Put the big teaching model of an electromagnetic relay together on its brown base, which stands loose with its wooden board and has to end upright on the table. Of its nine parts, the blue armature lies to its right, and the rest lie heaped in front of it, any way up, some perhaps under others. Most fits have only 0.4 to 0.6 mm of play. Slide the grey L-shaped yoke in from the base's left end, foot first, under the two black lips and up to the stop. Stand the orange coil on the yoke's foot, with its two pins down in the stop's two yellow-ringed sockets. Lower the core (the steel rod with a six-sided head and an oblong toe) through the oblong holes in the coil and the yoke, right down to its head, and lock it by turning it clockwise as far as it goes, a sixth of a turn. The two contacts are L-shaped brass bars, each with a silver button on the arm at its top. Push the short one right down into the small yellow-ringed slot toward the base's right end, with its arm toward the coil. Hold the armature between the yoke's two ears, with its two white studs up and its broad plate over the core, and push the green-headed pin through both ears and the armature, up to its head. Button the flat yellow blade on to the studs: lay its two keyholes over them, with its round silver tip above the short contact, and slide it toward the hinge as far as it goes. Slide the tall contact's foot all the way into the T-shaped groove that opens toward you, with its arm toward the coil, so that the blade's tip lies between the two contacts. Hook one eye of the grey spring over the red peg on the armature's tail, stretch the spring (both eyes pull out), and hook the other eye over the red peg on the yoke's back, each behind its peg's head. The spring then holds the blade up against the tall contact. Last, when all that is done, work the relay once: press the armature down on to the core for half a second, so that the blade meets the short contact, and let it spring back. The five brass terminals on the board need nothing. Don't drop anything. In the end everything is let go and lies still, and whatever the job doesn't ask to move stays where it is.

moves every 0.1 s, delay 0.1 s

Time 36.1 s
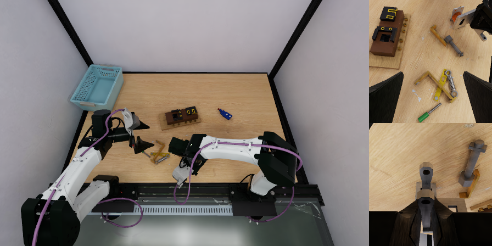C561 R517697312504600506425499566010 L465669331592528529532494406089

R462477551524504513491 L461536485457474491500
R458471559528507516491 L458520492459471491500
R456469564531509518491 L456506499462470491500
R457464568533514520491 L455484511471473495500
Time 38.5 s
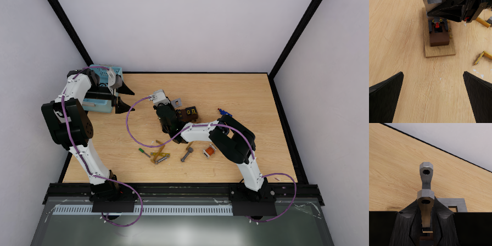C561 R476674381482510598594471520010 L442664372594532515515501401089

R455525477505495531491 L511494492497501491500
R471510486506497525491 L509494493496500492500
R484501494507499521491 L509495493495500493500
R496494500506501517491 L508496493494500493500
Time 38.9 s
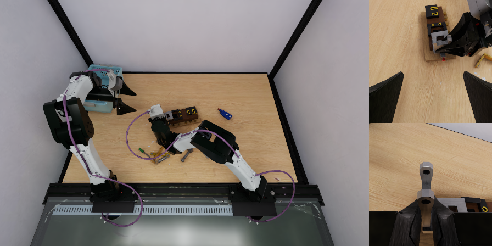C561 R466690375476508597596487525010 L443664372595529514514503401089

R501492502506502514491 L508496493494500493500
R503493501505502511491 L507497493495500494500
R503496500504501510491 L505498495496500496500
R502498499503501508491 L503499496497500498500
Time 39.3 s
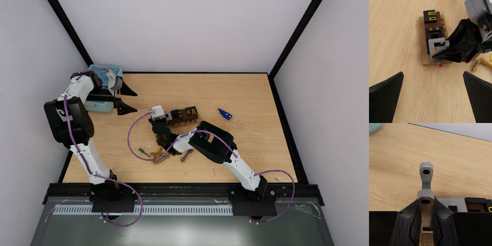C561 R465689375475504597597492525010 L445663371596525513514500401089

R502500498503501507491 L501499498
R503500498503501507491
R503500498503501507491
R502500498503501507491
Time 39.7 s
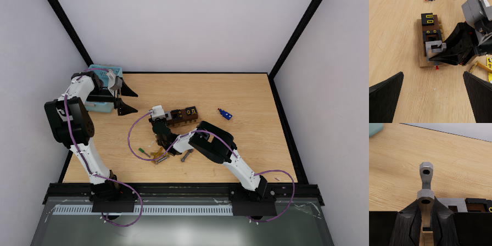C561 R465689375475504597597494525010 L446663370596523513514497401089

R502500498503501506491
R502497499502501505491
R501493500502501505491
R500490501502501505491
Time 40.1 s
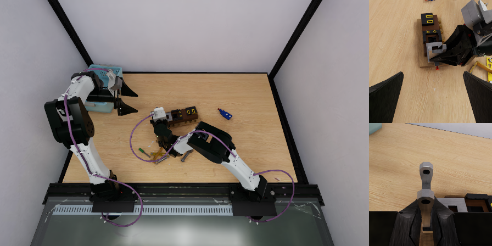C561 R466692375476503597597495524010 L446663370596523513514497401089

R499491501502500504491
R499494501
R499496500
hold
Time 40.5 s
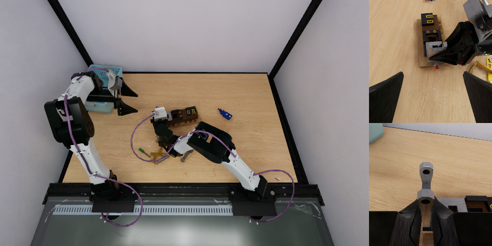C561 R466690375476500597597499524010 L446663370596523513514497401089

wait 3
R501499499
R499498499500499501491
R497498499501497502491
R499500500500499501491
R502503501500500500491
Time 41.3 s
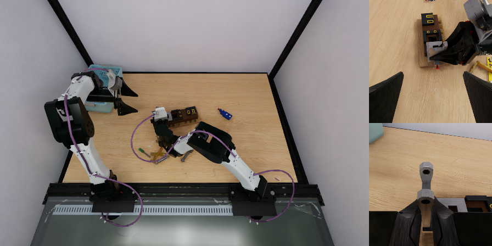C561 R466690375476500597597499524010 L446663370596523513514497401089

R504506501499502499491
R506509502498503498491
R504508501499501499491
R501507501499499500491
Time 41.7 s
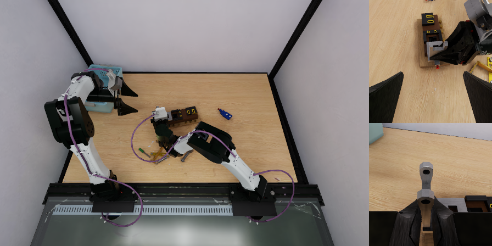C561 R466689375477499597597500523010 L446663370596523513514498401089

R499505500500497501491
R497503500500496502491
R500504501500498501491
R503506502499500499491
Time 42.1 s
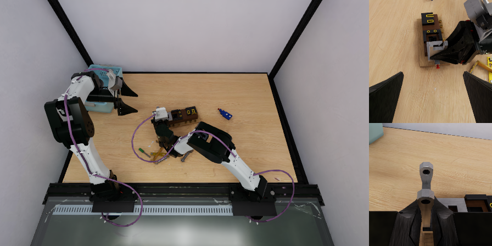C561 R466690375476500597597500524010 L446663370596524513514498401089

R506508502499502498491
R508510502498503497491
R505508502499501498491
R503505502500500499491
R500503501500498500491
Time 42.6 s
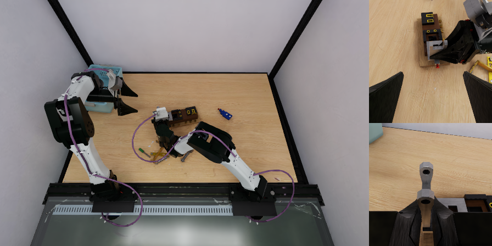C561 R467690375477500597597500523010 L446663370596524513514498401089

R498501501501497501491
R500503501500498500491
R503504502500500499491
R506507502499502498491
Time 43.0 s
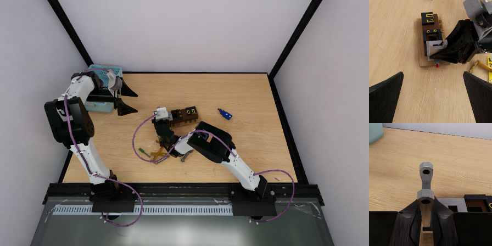C561 R467690375476499597597501524010 L446663370596524513514498401089

R508509502498503497491
R505507502499501498491
R503504502499499499491
R502504502
R502503501
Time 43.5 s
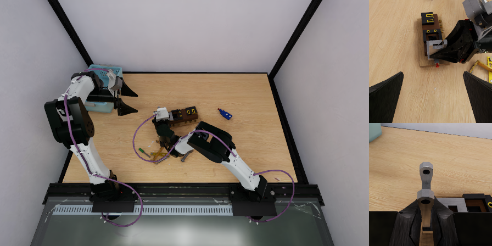C561 R467691375477500597597500523010 L446663370596524513514498401089

R502502502
R502502502
R502501502
R502501502
